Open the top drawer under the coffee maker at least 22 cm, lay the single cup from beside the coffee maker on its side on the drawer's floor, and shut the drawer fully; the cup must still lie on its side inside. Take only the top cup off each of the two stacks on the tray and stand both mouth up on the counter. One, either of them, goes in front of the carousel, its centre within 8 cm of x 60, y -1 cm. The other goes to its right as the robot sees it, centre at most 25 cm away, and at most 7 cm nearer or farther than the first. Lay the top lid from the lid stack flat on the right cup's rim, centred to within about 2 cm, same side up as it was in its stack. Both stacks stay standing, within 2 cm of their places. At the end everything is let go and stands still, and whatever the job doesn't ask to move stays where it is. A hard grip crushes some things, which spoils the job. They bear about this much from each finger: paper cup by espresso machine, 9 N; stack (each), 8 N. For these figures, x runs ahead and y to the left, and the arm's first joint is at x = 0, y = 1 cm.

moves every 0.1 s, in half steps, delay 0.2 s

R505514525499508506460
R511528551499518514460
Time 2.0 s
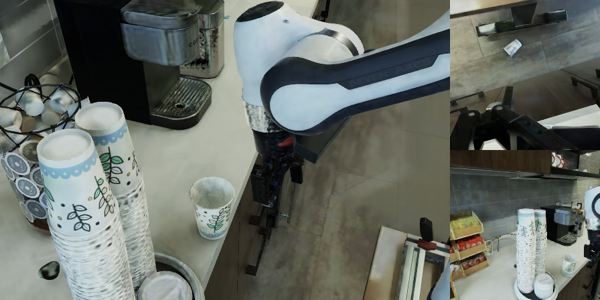C541 R529650383518598488444500417088e619547338

R515540572499526518460
R521550583498530522469
R522552584495530524479
R519552579495528524488
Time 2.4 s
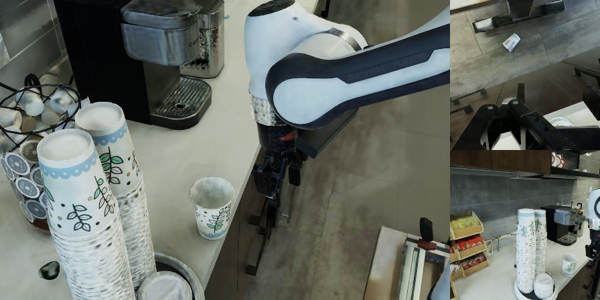C541 R530653390512598487438497422061e619547339

R517550579495528526500
R515550578497528526500
R515550578497526526500
R517550579497528524500
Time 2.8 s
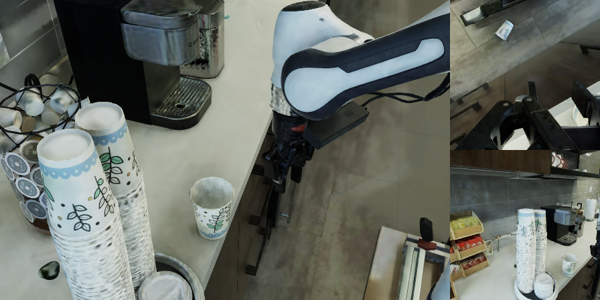C541 R533660403499599485427489432044e617547341

R517550581497528524500
R517550581497528524500
R517552583497528524500
R518552585499528524500
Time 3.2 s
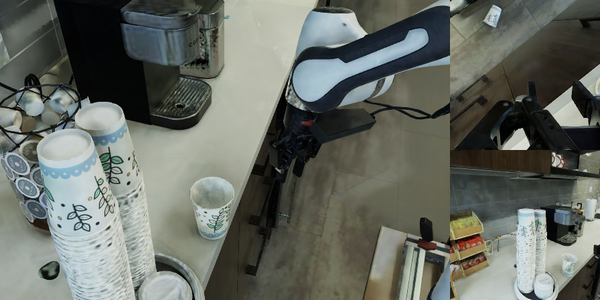C541 R535666415485598485420479444044e614546345

R518552585500528522500
R518550587500528522500
R515550589500528520500
R513548590500526520500
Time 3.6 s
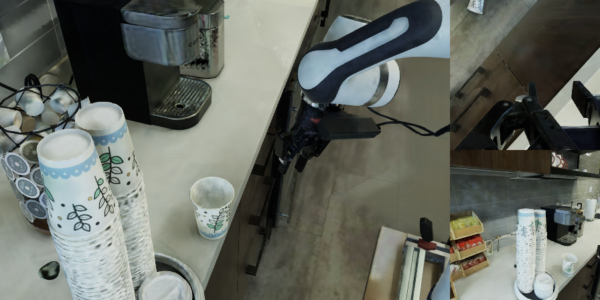C541 R538673427470595487416468457044e610546351

R512548594500526520500
R512550598501526518500
R512550598501526518500
R513552600501526516500
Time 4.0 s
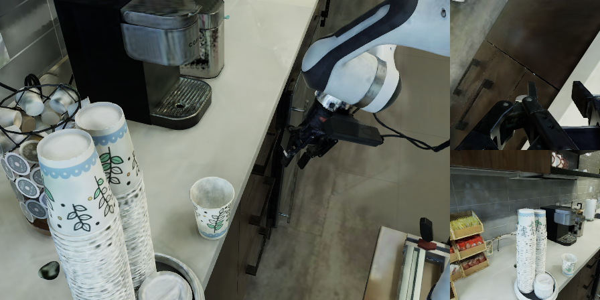C541 R541679438457590490415456471044e602547359

R514552598501526518500
R512550596499524518500
R516550597498524520500
R517550599498526522500
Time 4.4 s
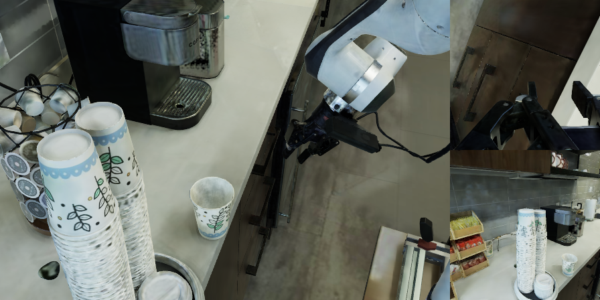C541 R543686451448585498416448484044e591550368

R517548599500526522500
R519550600500526522500
R517550599500526522500
R514550596500526522500
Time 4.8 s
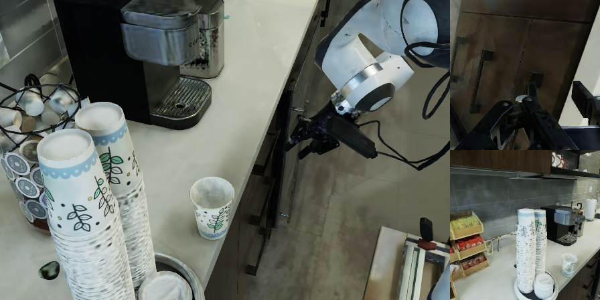C541 R546692464439579505421439497044e581556378

R508554595500524520500
R502558594500524520500
R498560595498524522500
R495548570499516516500
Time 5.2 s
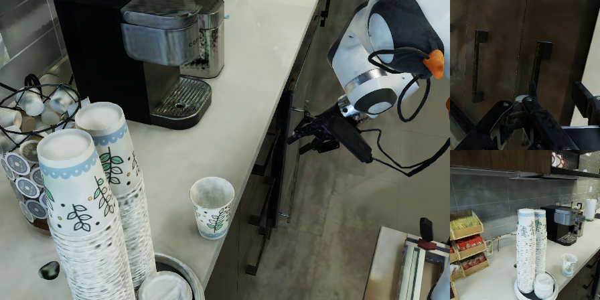C541 R548699477433572514428431509044e576563389

R482552562500512512500
R467556557500512510500
R454560556502512513500
R460552547500508510500
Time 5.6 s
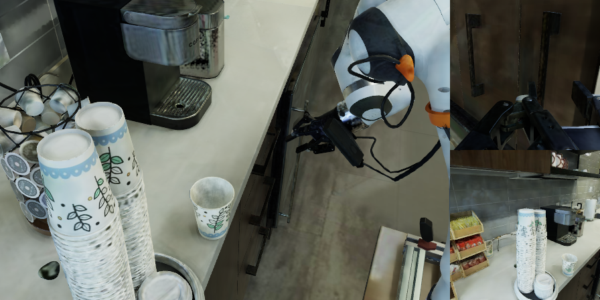C541 R548706487429568520434426516044e573572398

R462550537501504506500
R468542530
R466534526
R470528521
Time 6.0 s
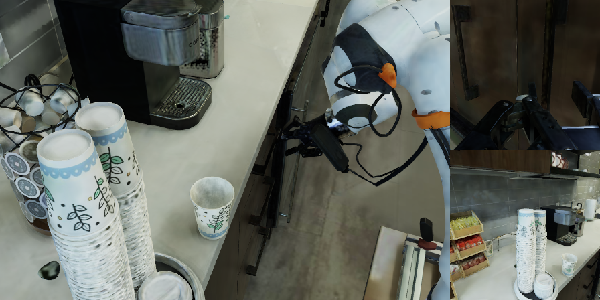C541 R542714492428566522437425518044e569580403

R476524518
R482522517
R487520516
R487518514
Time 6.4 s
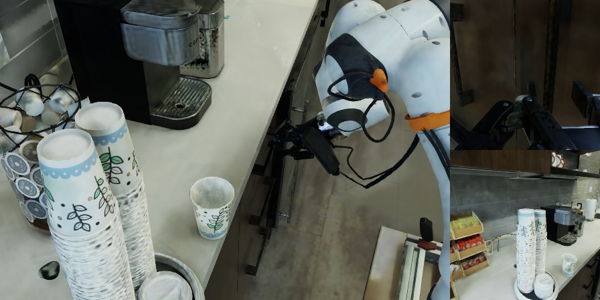C541 R537717494427565522438424518044e567584405

R487518514
R487518514
R491514513
R496512509
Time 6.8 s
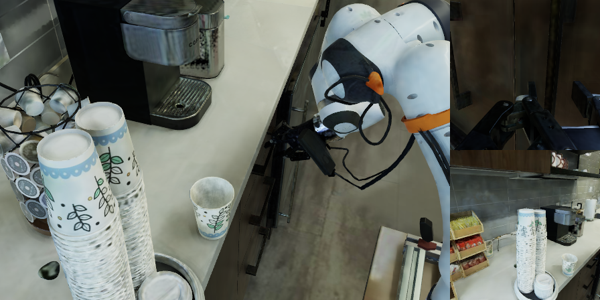C541 R534719495427564522438424517044e566586406

R500508508500506500500
R503506507500506500500
R503504507
R503504507
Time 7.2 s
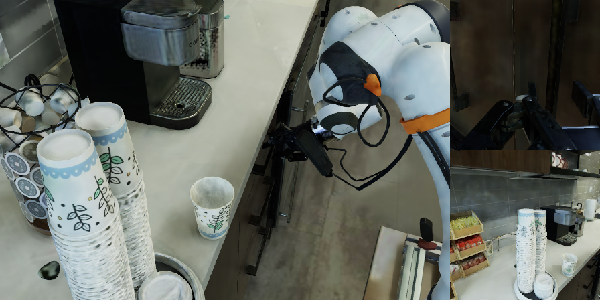C541 R533720495426564522438423517044e566587406

R503504505
R501502504
hold
hold
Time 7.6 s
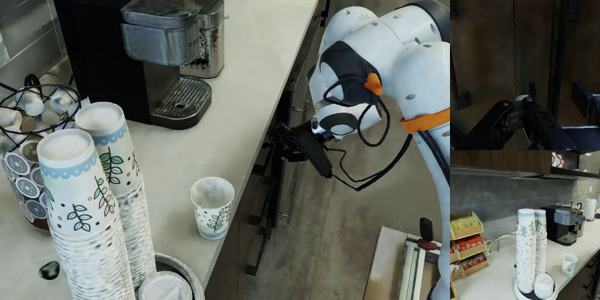C541 R534721496427564523438423518044e566587407

hold
hold
hold
R498502502500500500460
R497506506500500500460
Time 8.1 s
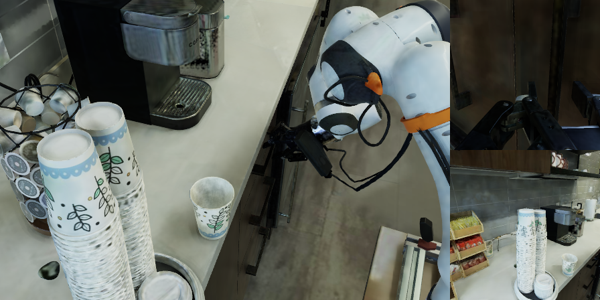C541 R534721496427564524439423519044e566587407

R497506506500500500460
R499506504500500500469
R500504502500500500478
R498502502500500502486
